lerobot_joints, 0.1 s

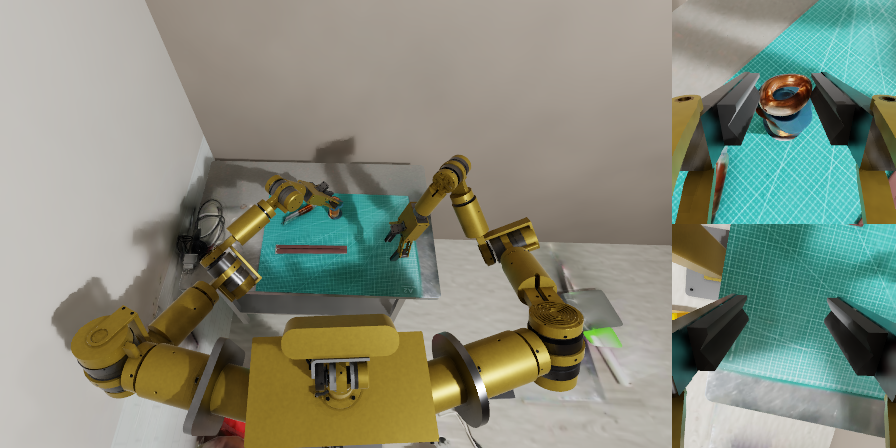R joints -39 67 72 -91 54 125 -50, 417 -201 153, -4 25 -97, 99 13 0, 61. L joints 19 104 -48 -30 -37 58 4, 663 -18 112, 39 -49 -78, -78 -63 0, 41. Camera -123 11 1252, 51 -2 -86, -4 -100 0
{"right_j1.pos": -39.2, "right_j2.pos": 67.1, "right_j3.pos": 71.8, "right_j4.pos": -91.1, "right_j5.pos": 54.1, "right_j6.pos": 124.6, "right_j7.pos": -49.9, "right_grip.pos": 67, "left_j1.pos": 18.9, "left_j2.pos": 103.6, "left_j3.pos": -48.4, "left_j4.pos": -29.9, "left_j5.pos": -37.2, "left_j6.pos": 58.3, "left_j7.pos": 4.2, "left_grip.pos": 45}

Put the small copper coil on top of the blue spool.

{"right_j1.pos": -39.2, "right_j2.pos": 67.1, "right_j3.pos": 71.8, "right_j4.pos": -91.1, "right_j5.pos": 54.1, "right_j6.pos": 124.6, "right_j7.pos": -49.9, "right_grip.pos": 68, "left_j1.pos": 18.9, "left_j2.pos": 103.6, "left_j3.pos": -48.4, "left_j4.pos": -29.9, "left_j5.pos": -37.2, "left_j6.pos": 58.3, "left_j7.pos": 4.2, "left_grip.pos": 20}
